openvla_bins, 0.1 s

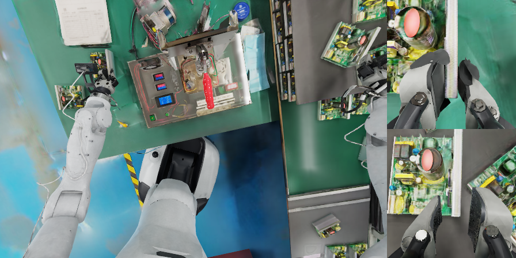R 527 -208 459, 24 -85 46, 95 31 6, 26. L -376 -256 695, -2 -88 47, 100 -3 -2, 8. Camera 777, -1 21 -98

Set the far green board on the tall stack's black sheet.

114 141 123 132 129 115 76 127 132 112 128 128 128 0
